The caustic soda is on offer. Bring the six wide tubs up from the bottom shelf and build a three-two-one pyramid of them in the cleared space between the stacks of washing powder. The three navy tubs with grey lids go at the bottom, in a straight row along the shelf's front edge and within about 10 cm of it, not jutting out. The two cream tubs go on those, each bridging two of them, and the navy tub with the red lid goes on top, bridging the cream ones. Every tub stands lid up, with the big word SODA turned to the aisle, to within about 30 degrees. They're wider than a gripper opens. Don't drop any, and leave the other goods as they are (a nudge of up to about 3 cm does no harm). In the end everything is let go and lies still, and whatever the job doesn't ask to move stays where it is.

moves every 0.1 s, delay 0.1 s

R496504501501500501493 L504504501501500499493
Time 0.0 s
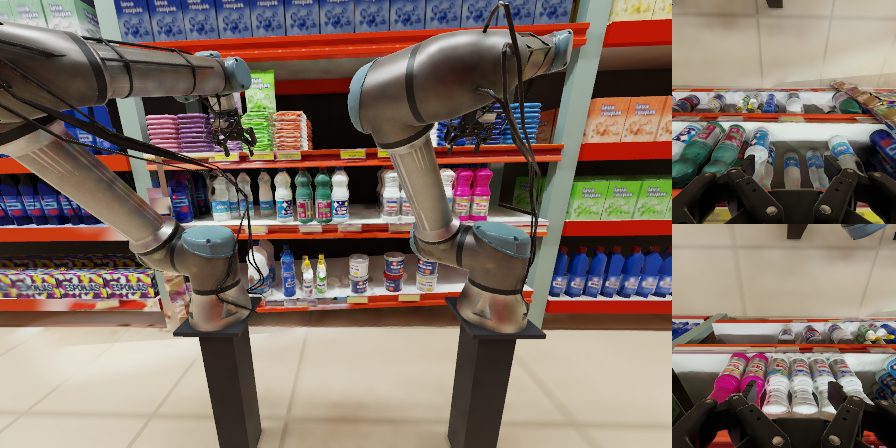C515 R614498478502589546400499505087 L410495489501588548400500502087

R491508503501501502493 L509508502502500497493
R487511504502501504493 L513512503503500496493
R484514505503501505490 L516514503503500495490
R482515505503501505500 L518515503503500495500
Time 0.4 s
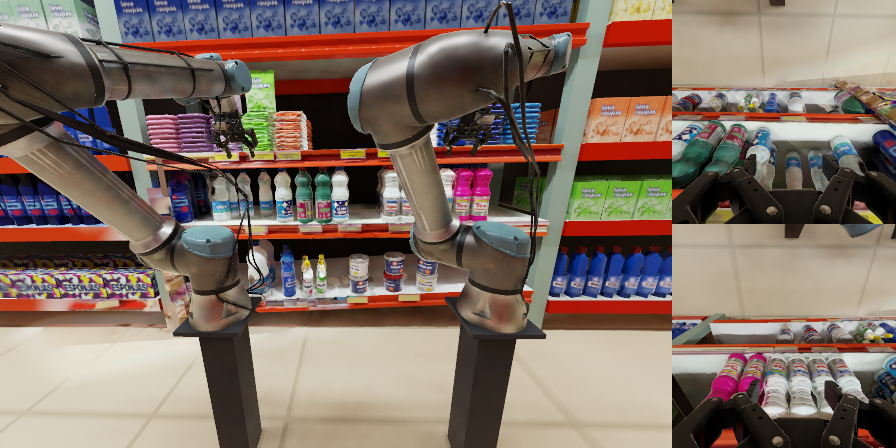C515 R613499479500588547400498505081 L411497489502587549400501502082

R481516505503502505500 L519516503503500495500
R481516506503502505500 L519516503504499494500
R483514505502502504500 L517514503503499495500
R483514505502501504500 L517514503503499495500
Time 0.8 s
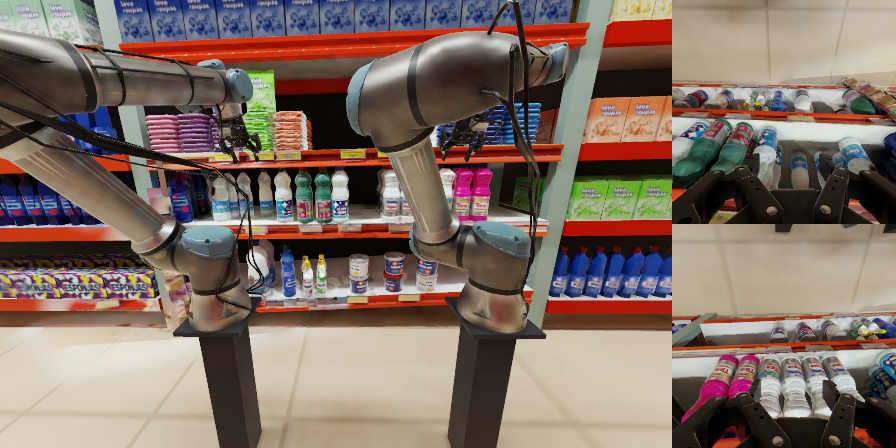C515 R609503480497587549400493507077 L415500490506586552400505502077

R483514505503501505500 L517515503503499495500
R483515505503501505500 L517515503503500495500
R482515506503502505500 L518516504504500494500
R482516506503502505500 L518516504504500494500
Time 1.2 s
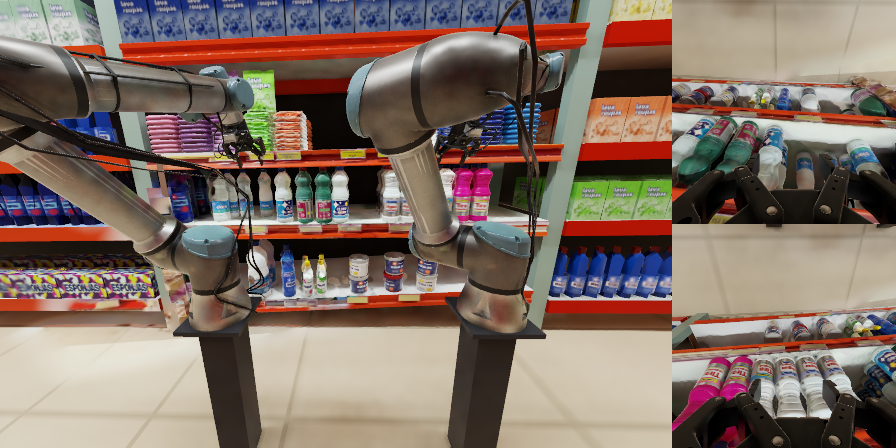C515 R605506481495586551401489507077 L419504491509584554400509502077

R482516506503502505500 L519517504504499494500
R482516506503502505500 L519517503504499494500
R483515505503501505500 L517515503503499495500
R483515505503501505489 L517515503503499495489
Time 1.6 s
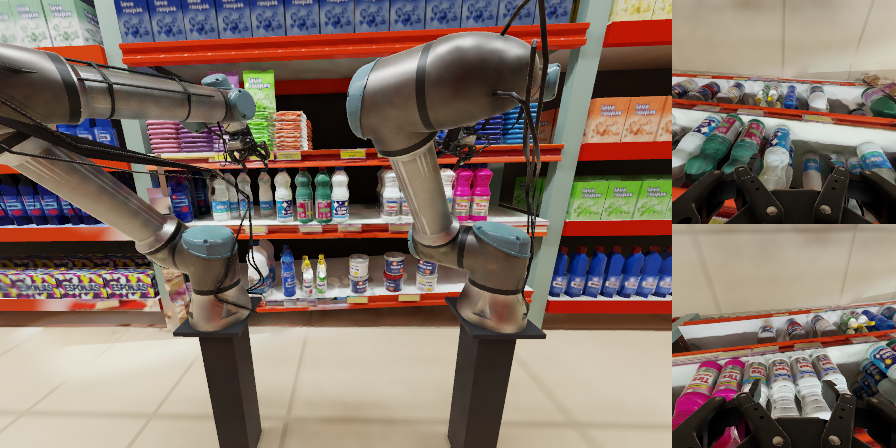C515 R600510482492585553402485509077 L424508492513582556401514502077

R483515505503502505489 L517515503503499495489
R483515506503502505489 L517515503503499495489
R482516506503502505490 L518516503503499495490
R482516506503502505500 L518516503503499495494
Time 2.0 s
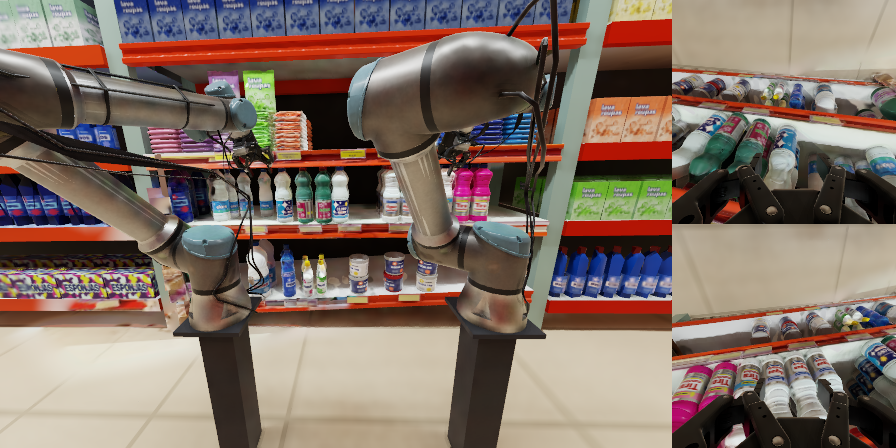C515 R596514484489583555402481510067 L428512492516580558402518502069

R482516506503502505500 L518516503504499494500
R482516506503502505500 L518517503504499494500
R483514505502502505500 L517515503503499495500
R483515505502502505493 L517515503503499495492
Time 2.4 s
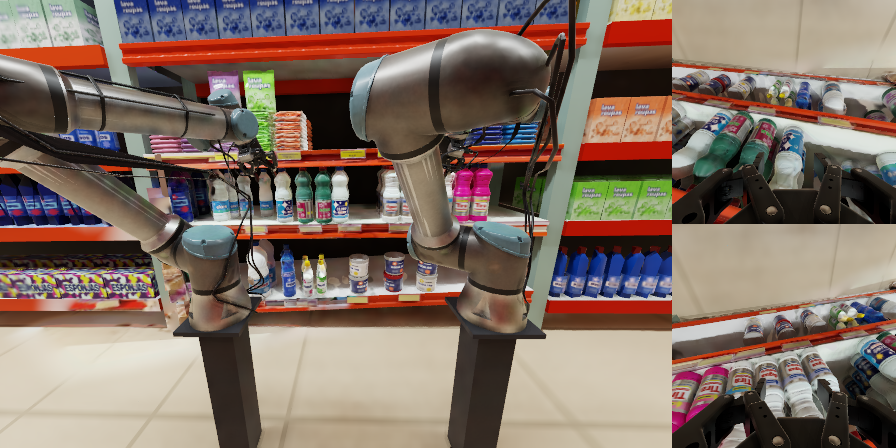C515 R592518485487581557403476511066 L432516493519577561403523501066

R483515505502502505493 L517515503503499495493
R483515505502502505493 L517516503503499495493
R483516506503502505490 L518516504503499494490
R483516506503502505500 L518517504503499494500
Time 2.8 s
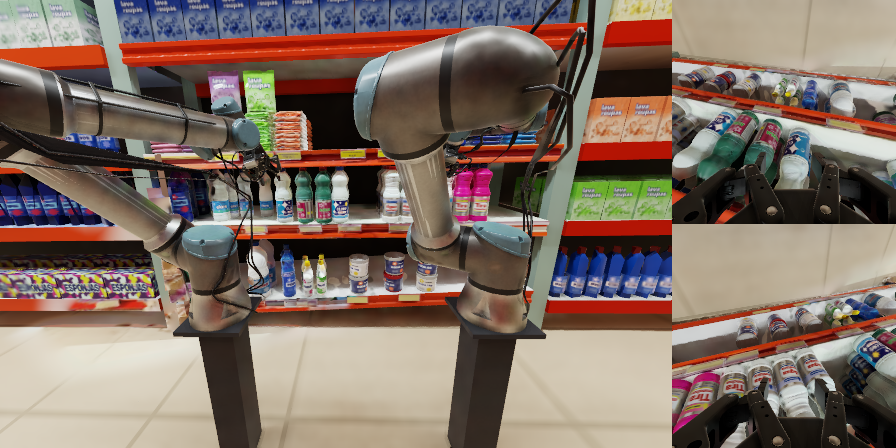C515 R588521486484579559405472512060 L436519494521575563404527501060

R483517506503502505500 L518517504503499494500
R483517506503502505500 L518517504503499495500
R484516505502502505500 L517516503503499495500
R484516505502502505500 L517516503503499495500
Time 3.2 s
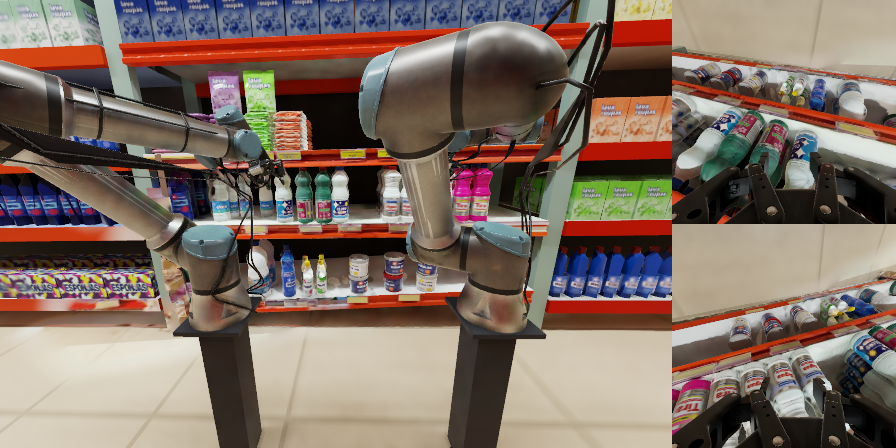C515 R584525488482577561406468513057 L441523495525572565405531501056

R484516505502502505500 L517516503503499495500
R484516506502502505500 L517516503503499495500
R484516506503502505500 L518517503503498495500
R484517506503502505500 L518517503503498495500
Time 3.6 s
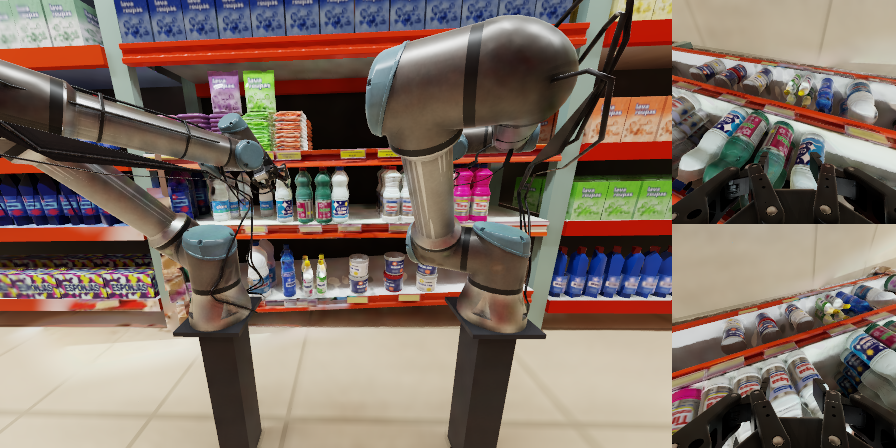C515 R581528489480575563408464514057 L445527496527569567406535501056

R483517506503502505500 L518517504503498495500
R483517506502502505500 L518517504503498494500
R484515505502502505500 L516516503503499495500
R485515505502502505489 L517516503502499495489
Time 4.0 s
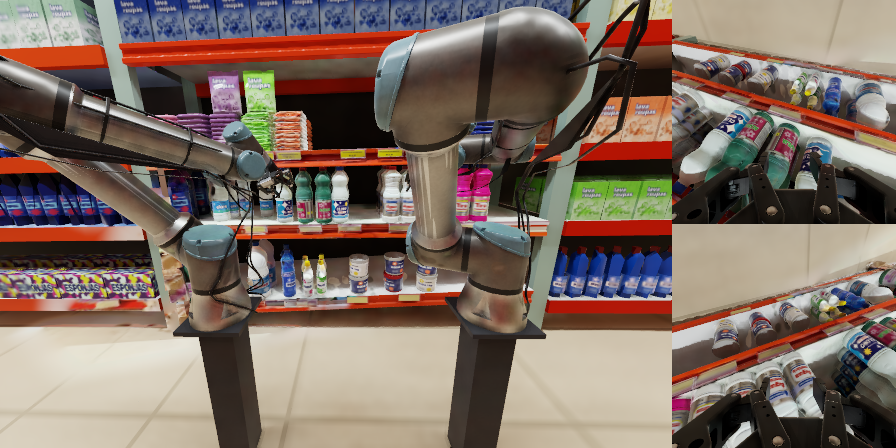C515 R577532490478573565409460515057 L449531496529566569408539501056

R485516505502502505489 L517516503502499495489
R485516505502502505489 L517516503502499495489
R485517505502502505490 L518517503503498494490
R485517505502502505500 L518517503503498494495
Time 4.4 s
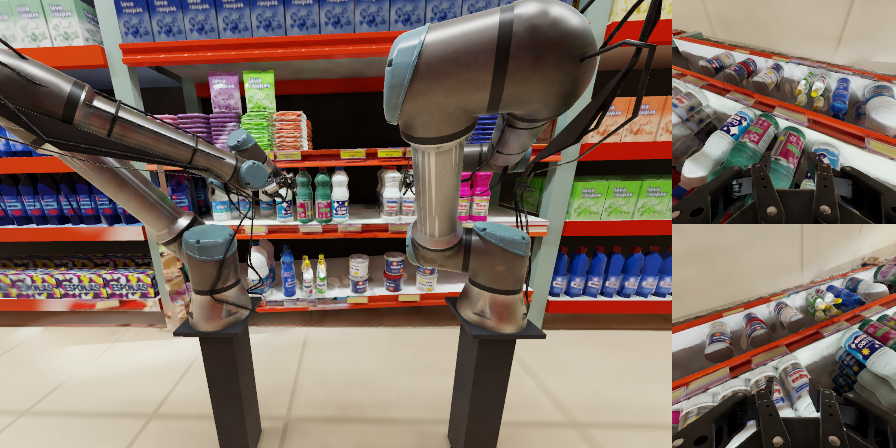C515 R573536492477571566411456516046 L453535497531564570410543501048

R485517505503503505500 L518517503503498494500
R485517505503503505500 L518517503503498495500
R486516505502503505500 L516516503502498495500
R486516505502502505494 L516516503502498495494
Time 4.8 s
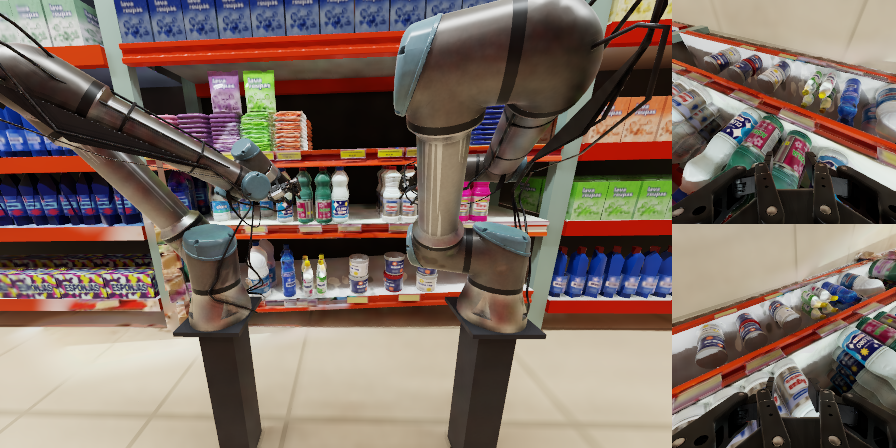C515 R570540493475568569414452516046 L457539498533560573412547501045

R487516505502502505494 L517516503502498495494
R487516505502502505494 L517516503502498495493
R486516505502502505490 L518517503503498495490
R486517505502503505500 L518517503503498495500
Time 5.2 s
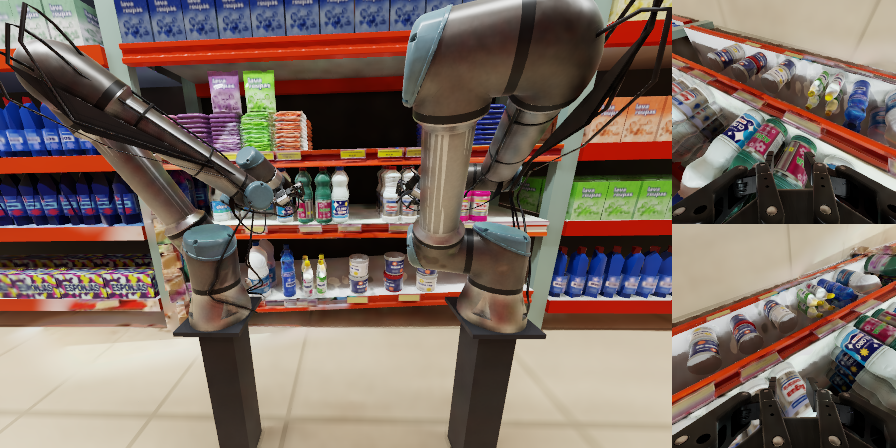C515 R567544494474566570416449517040 L461542499534558574414551500041

R486517505502503505500 L518517503503498494500
R487517505502503505500 L518517503503498494500
R488516504502503504500 L516516503502499495500
R488516504502503504500 L516516503502499495500
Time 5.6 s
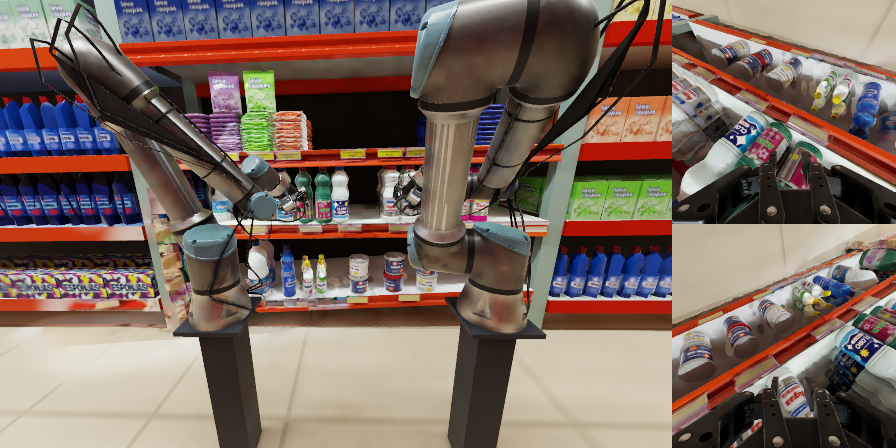C515 R563547495473564572419445518035 L466546499535554576416555500035

R488516504502503504500 L516516503502498495500
R488516504502502505500 L517516503502498495500
R489516505502502505500 L517516503502498495500
R489517505502502505500 L518517503502498495500
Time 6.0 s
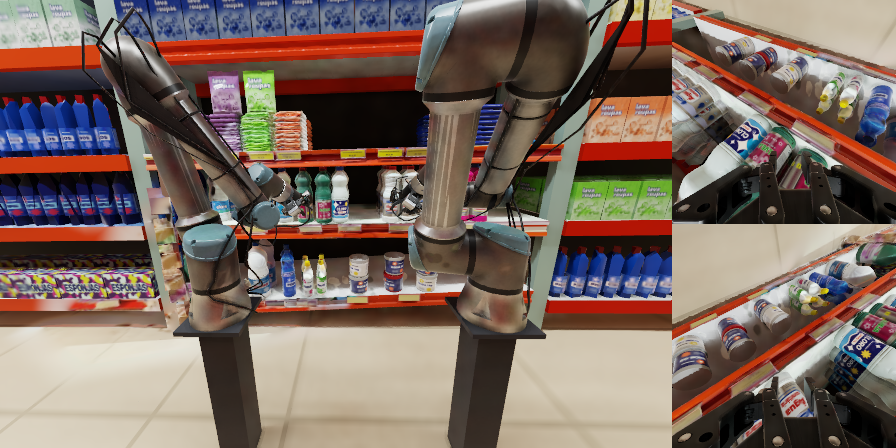C515 R561551497472562574421442519035 L470550500537552577418558500035

R489517505502503505500 L518517503502498494500
R489517505502503505500 L518517503502498494500
R489516504502503505500 L516516503502498495500
R490516504502503505493 L516516503502498495492
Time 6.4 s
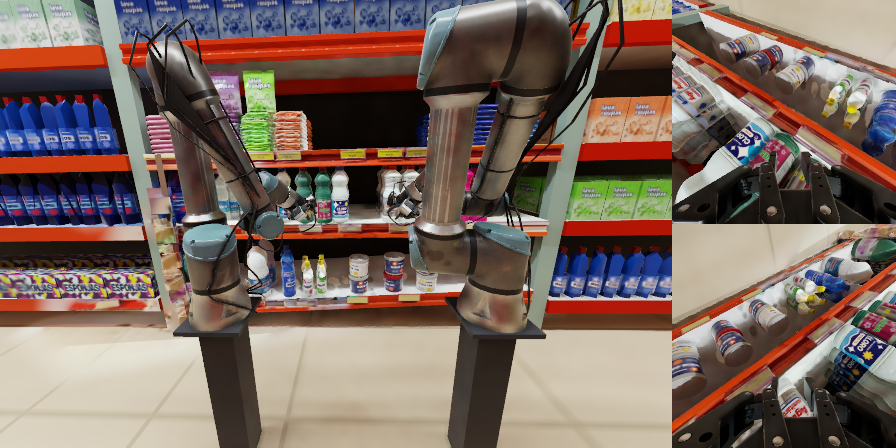C515 R558555498471559575424438520035 L474554501538549579421562500035

R490516504502503505493 L516516503502498495492
R491516504502503505493 L517516503502498495492
R491516504502503505490 L518517503502498494490
R491517504502503505500 L518516504502497494500
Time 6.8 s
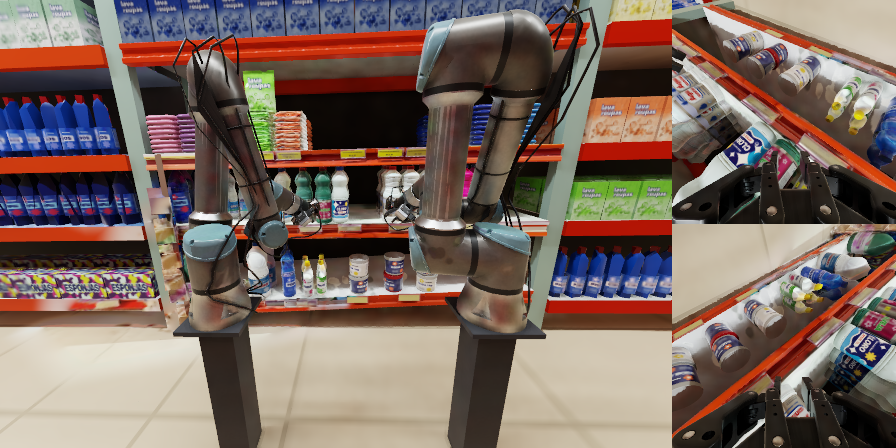C515 R556559499471557577427435521029 L478558502538546580424565500029

R491517504502503505500 L518517504502497494500
R491517504502503505500 L518517504502497494500
R492516504502502505500 L517516503502498495500
R493516504502502505500 L517516503502498495500
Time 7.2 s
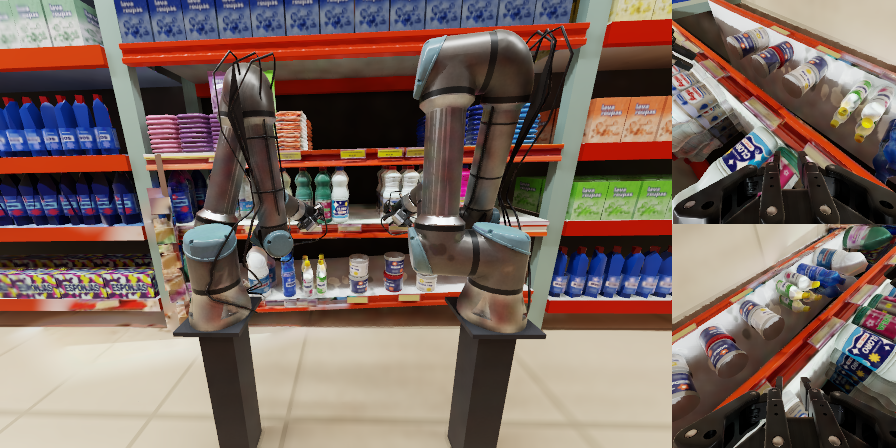C515 R554563500471554579430431521025 L482562503539543582427568499025

R493516504502503505500 L517516503502498495500
R494516504502503505500 L518516503501498494500
R494517504502503505500 L518517503501497494500
R494516505502503505500 L518517503501497494500
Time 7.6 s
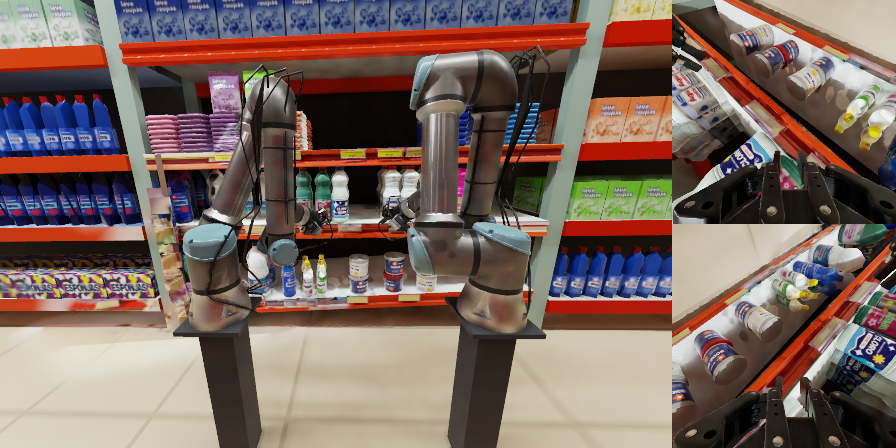C515 R552567501470552580434428521025 L486566503539540583430571499025

R494516505502503505500 L517516503501497495500
R495516505502503505495 L517516503502498495495
R496516505502503505495 L517516503502498495495
R497516504502503505495 L518517503502498494495
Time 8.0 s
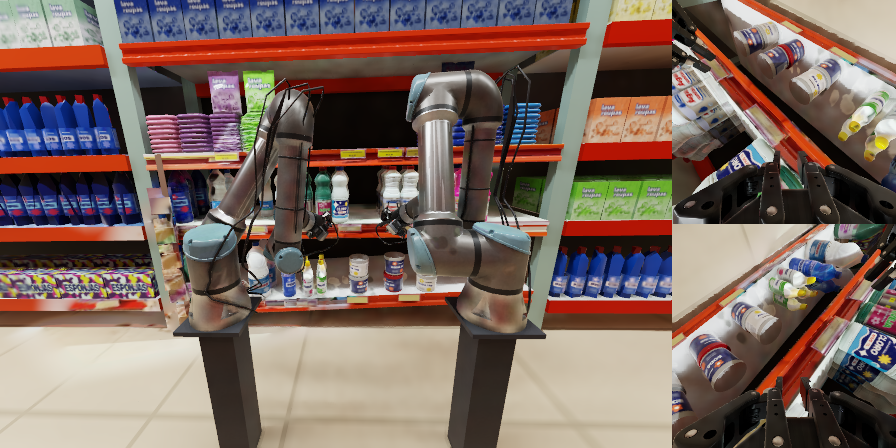C515 R551570502470549582437425522025 L490570504539537584433574498025

R497516504502503505490 L518517503501497494490
R497517504502503505500 L518517503501497494500
R497516504501503505500 L517517503501497494500
R498516504501503505500 L517517503501497494500
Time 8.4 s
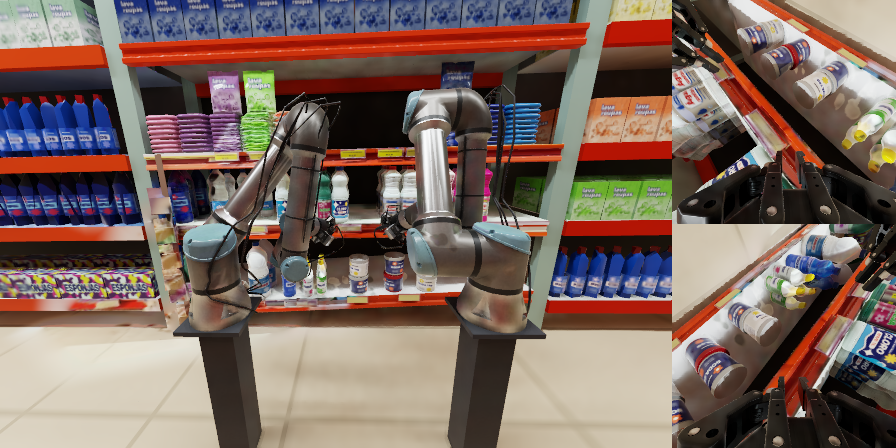C515 R550574503470547583441422522018 L495574505539534585437577498019

R499516504501503506500 L517517503501497495500
R499517504502503506500 L518517503501497495500
R500517504502503506500 L518517503501498495500
R500517504502503506500 L518517503501498494500
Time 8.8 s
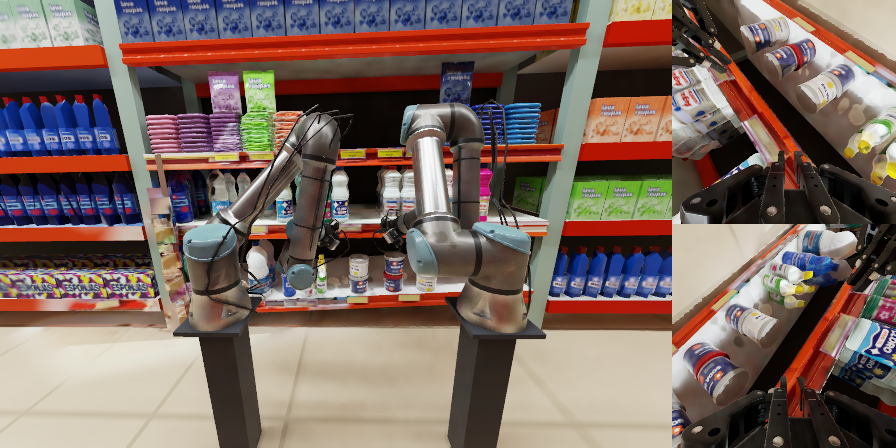C515 R550578504470544584445420523015 L499578506538532587440580497015

R500516504502502505500 L517516503501498494500
R501516504501502505500 L517516503501497494500
R502516504501502505500 L517517504501497494500
R503517504501503505500 L518517504500497494500
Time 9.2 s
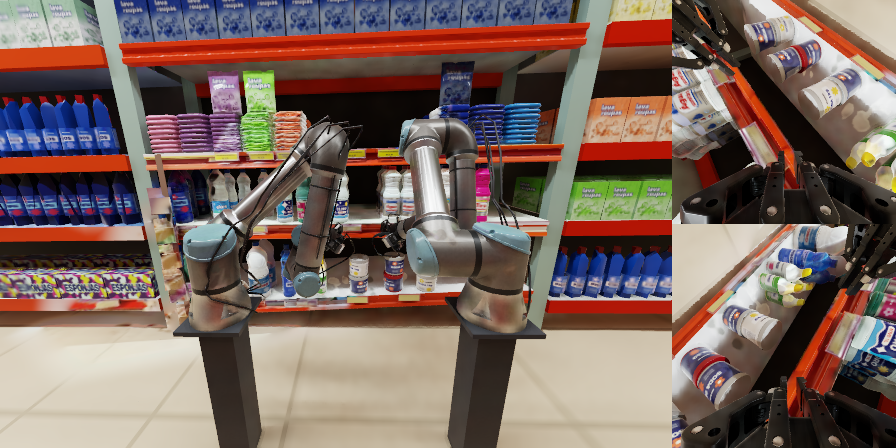C515 R550582505470542586449417523015 L503582506538529588444583496015

R503517504501503506500 L518517504500497494500
R503517503502503506500 L518517503500497494500
R503517503502503506500 L517517503500497495500
R505517503502502505500 L517517503500497495500
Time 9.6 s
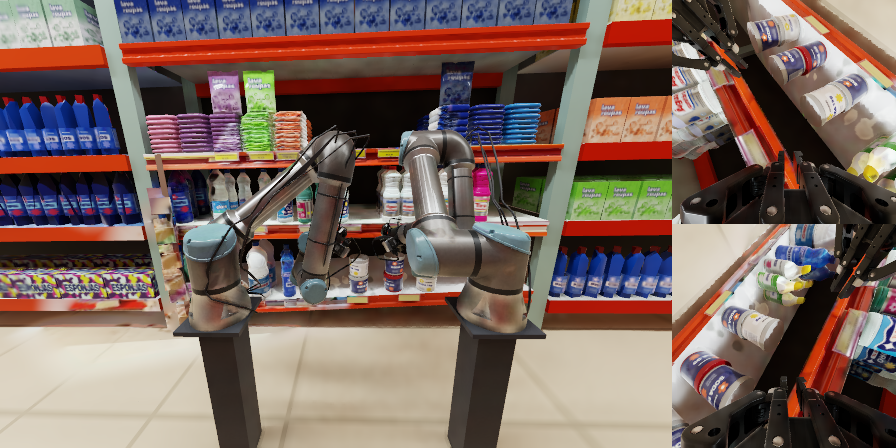C515 R550586506470540587454414523015 L507586507537528589448585495015

R506517503501502505500 L517517503500497495500
R507517503501502505500 L518517503500497494500
R507517503501502506500 L518517503500497494500
R507517503501502506500 L518518503500497494500
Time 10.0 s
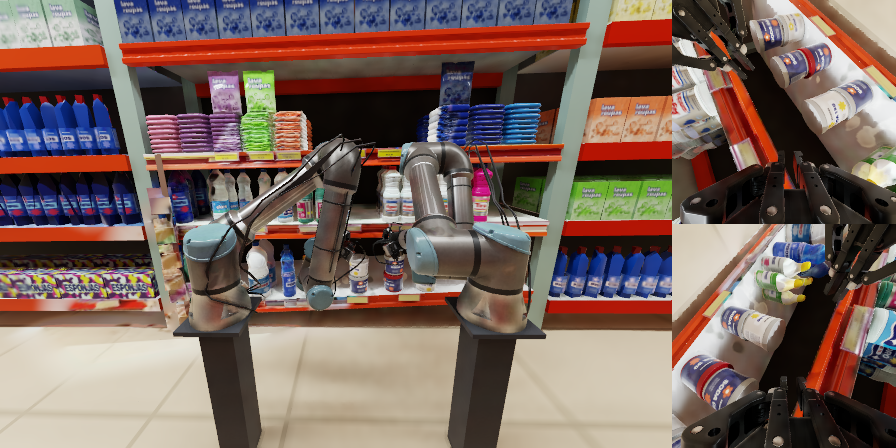C515 R552590507470537588458412523015 L511589508536526590452588494015

R507516503501502506500 L517517503500497495500
R508516503501502506500 L517517504500497495500
R509516503501502506500 L517517504500497495500
R510517503501502506500 L518517504500497495500
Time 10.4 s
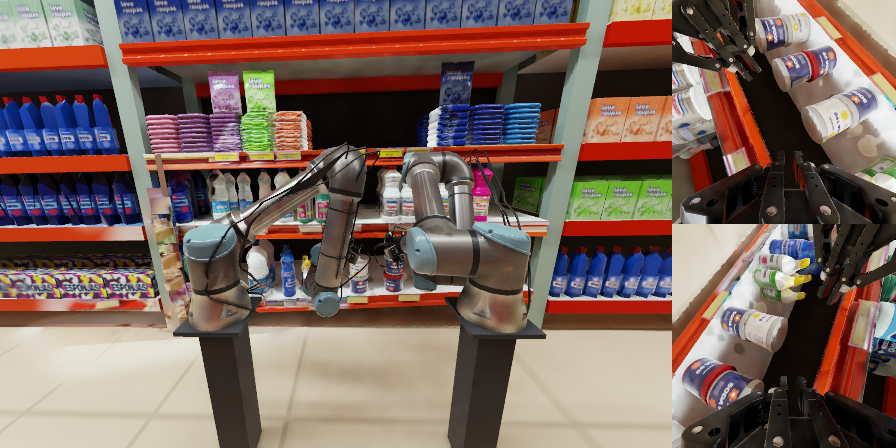C515 R553594507470535589463410523015 L516593509535524590457590493015

R511517503501502506500 L518517504500497494500
R511517503501502506500 L518518504500497494500
R511517503501502506500 L518517504500497494500
R511516503501501506500 L517517504500497495500
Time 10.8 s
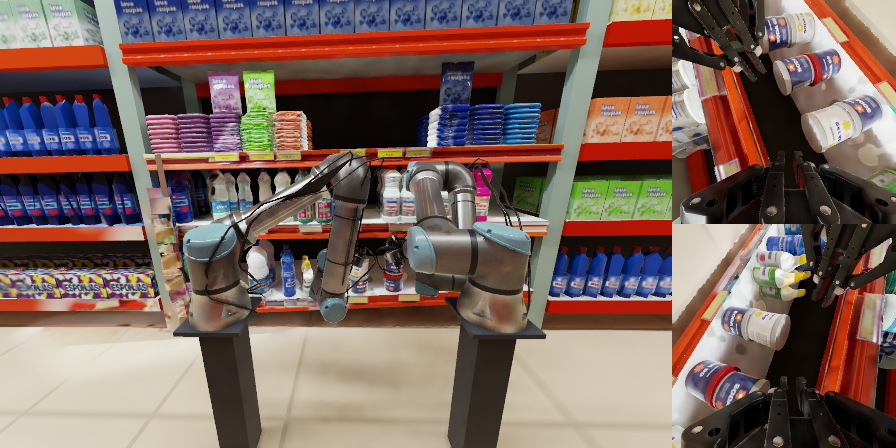C515 R556598508469533589468408523015 L520597510534523591461592492015

R512516503501501506500 L518517504499497495500
R513517503501501506500 L518517504499497495500
R513517503501501506500 L518517504499497495500
R513517503501501506500 L518517505499497495500
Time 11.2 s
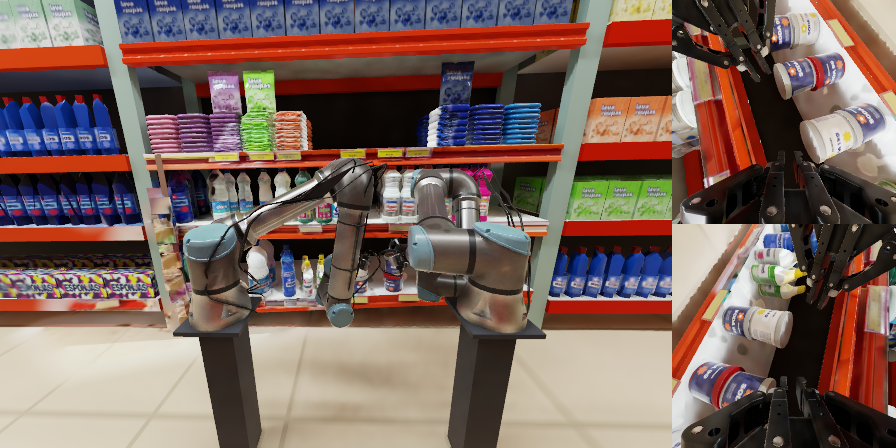C515 R559602509469531590472407522015 L524601511533521592465593491015

R513516503501501505500 L517517505499497495500
R514516503500501506500 L517517505499497495500
R515516503500501506500 L517517505499497495500
R515516503500500506500 L518517504499497494500
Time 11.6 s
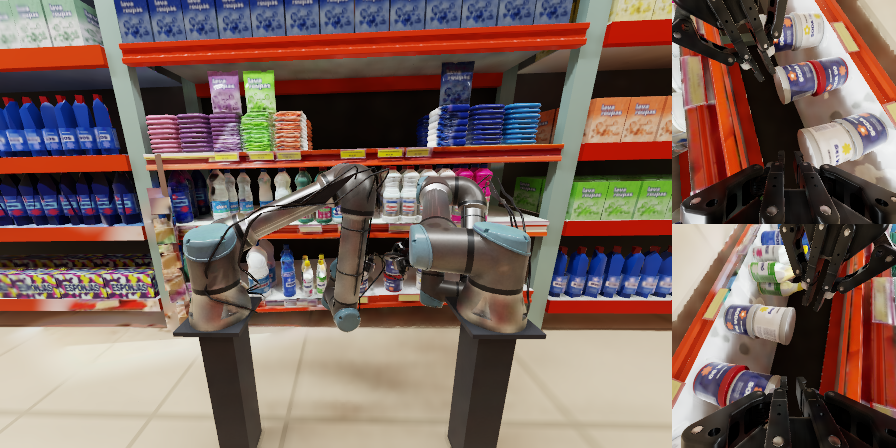C515 R562605510468529590477405522015 L528605512531521593469595489015

R516517503500500506500 L518517504499497494500
R516517502501500506500 L518517505499497494500
R516517502501500506500 L518517505499497495500
R516517502501500506500 L518517505499497495500
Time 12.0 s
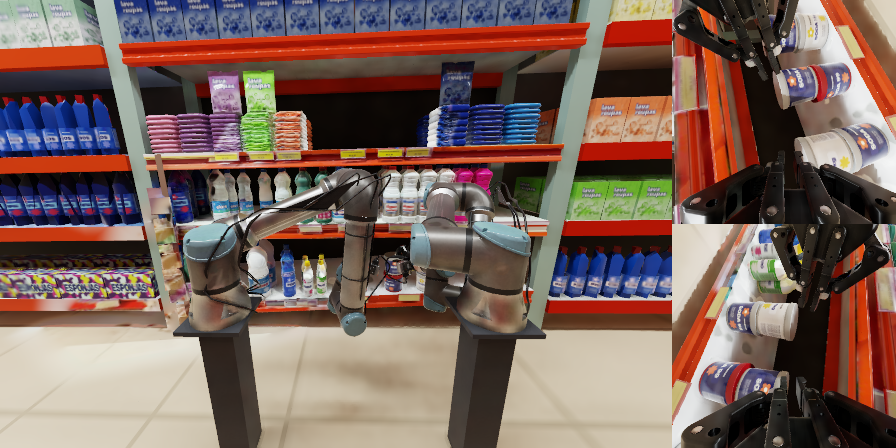C515 R565609510467527590482404522015 L533609513530520593474596488015

R516516502501500506500 L517517505499497495500
R516516503500500506500 L517517505498497495500
R517516503500500506500 L518517505498497495500
R517516503500500506500 L518517505498497495500
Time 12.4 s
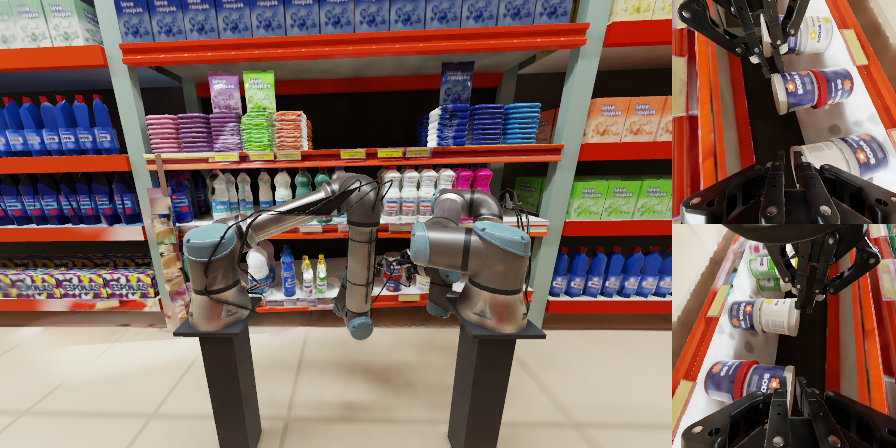C515 R569613511465525591487403521015 L537613514529520594479597486015

R518517503500500506500 L518517505498497495500
R518517502500500506500 L518517505498497495500
R517516502500500506500 L517517504499497495500
R516515502500500506500 L517516504499498495500
